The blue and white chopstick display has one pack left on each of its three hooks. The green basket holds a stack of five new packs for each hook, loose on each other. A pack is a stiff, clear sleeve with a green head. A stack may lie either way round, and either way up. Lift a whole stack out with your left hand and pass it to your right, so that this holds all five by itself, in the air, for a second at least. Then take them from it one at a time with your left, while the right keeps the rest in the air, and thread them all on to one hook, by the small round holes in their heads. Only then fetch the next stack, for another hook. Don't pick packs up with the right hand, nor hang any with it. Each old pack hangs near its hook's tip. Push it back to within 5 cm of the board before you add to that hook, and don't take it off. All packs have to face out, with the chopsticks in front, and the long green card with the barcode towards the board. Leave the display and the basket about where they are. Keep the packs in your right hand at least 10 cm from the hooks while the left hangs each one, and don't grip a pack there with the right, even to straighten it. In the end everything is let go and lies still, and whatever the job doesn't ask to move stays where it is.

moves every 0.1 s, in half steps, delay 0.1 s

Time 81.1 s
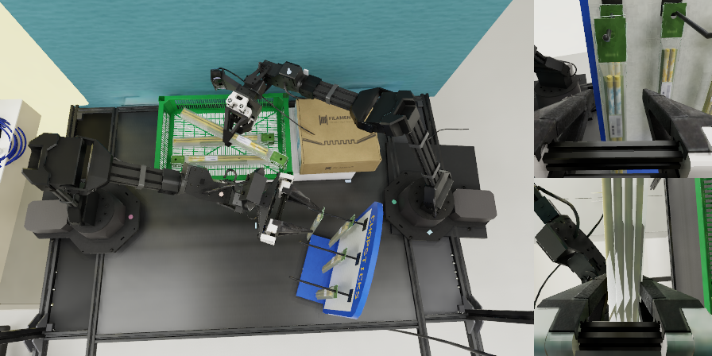C571 R472702343456517412511598513021 L529690291596500471471504404048

L475502513520482527500
L482508505520482531500
L484506501520484533500
L486498507520484535500
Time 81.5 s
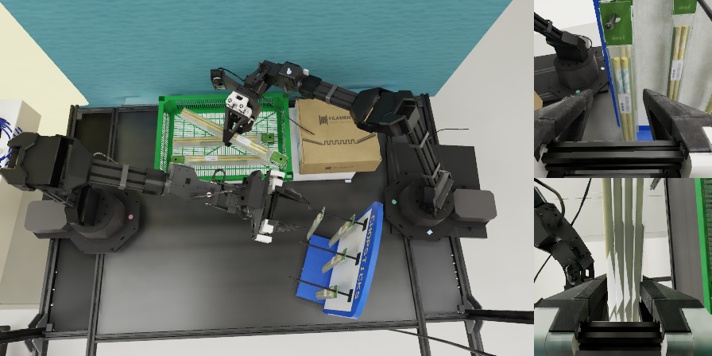C571 R472702343456517412511598513021 L526693294596522483480512403048

L483492513518488537500
L479490517516490537500
L477490521512494539500
L475488523510494541500
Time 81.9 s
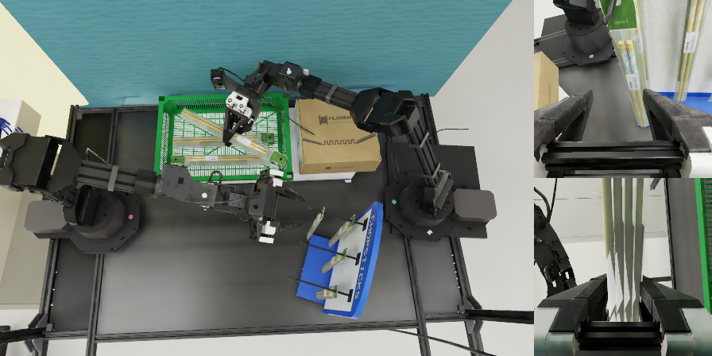C571 R472702343456517412511598513021 L523695297589546493483519403048

L474486530510496541500
L474482534510498541500
L475480547510502541500
L477482557508502541500
